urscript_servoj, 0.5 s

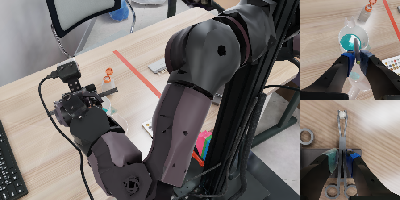R joints -9 43 -24 86 34 10 -21, 231 -217 29, 43 23 -87, 47 -88 -1, 9. L joints 36 -53 -33 108 -68 -23 39, 259 268 210, 67 -36 -65, -31 -93 19, 6. Camera -241 428 748, 55 -39 -74, -58 -81 0
servoj([-0.1610, 0.7517, -0.4268, 1.5086, 0.5988, 0.1812, -0.3683]) # right
rq_move(230) # right
servoj([0.6347, -0.9166, -0.5703, 1.8806, -1.1823, -0.4039, 0.6775]) # left
rq_move(240) # left

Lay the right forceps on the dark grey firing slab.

servoj([-0.1701, 0.7689, -0.4174, 1.5502, 0.6103, 0.1684, -0.3907]) # right
rq_move(183) # right
servoj([0.3898, -0.8583, -0.2092, 1.6694, -0.9713, -0.4064, 0.4961]) # left
rq_move(255) # left
